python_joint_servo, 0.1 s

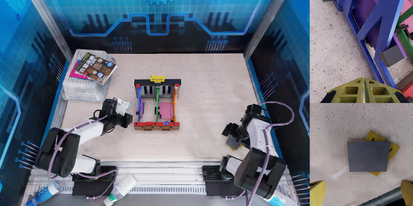R joints -25 65 36 -58 0 10, 147 -371 65, 3 -1 -100, -56 -83 -1, 81. L joints -18 79 26 3 21 -4, 276 147 59, 44 -53 -72, -47 -82 32, 0. Camera -151 12 970, 49 1 -87, 0 -100 -1
right.servo_j([-0.433, 1.142, 0.629, -1.015, -0.003, 0.167])
right.gripper.move(0.081)
left.servo_j([-0.312, 1.382, 0.462, 0.045, 0.373, -0.065])
left.gripper.move(0.000)

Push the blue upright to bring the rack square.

right.servo_j([-0.436, 1.140, 0.632, -1.058, 0.005, 0.155])
right.gripper.move(0.082)
left.servo_j([-0.312, 1.380, 0.494, 0.098, 0.371, -0.066])
